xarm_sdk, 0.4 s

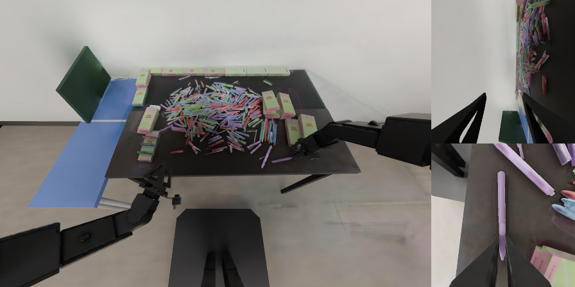R 493 -358 16, -7 34 -94, 98 20 0, 10. L 393 207 139, 94 -35 8, 8 0 -100, 63. Base. Camera 217 25 626, 50 0 -87, 0 -100 0
right.set_servo_cartesian([493.0, -357.9, 15.7, -179.9, -20.1, 101.5])
right.set_gripper_position(83)
left.set_servo_cartesian([392.6, 207.4, 138.8, -85.6, 1.6, -110.2])
left.set_gripper_position(536)
base.move(0.0, 0.0, 0.0)

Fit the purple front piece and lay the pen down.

right.set_servo_cartesian([493.2, -357.3, 15.9, -179.9, -20.1, 101.4])
right.set_gripper_position(209)
left.set_servo_cartesian([392.6, 207.2, 138.8, -85.6, 1.5, -110.2])
left.set_gripper_position(547)
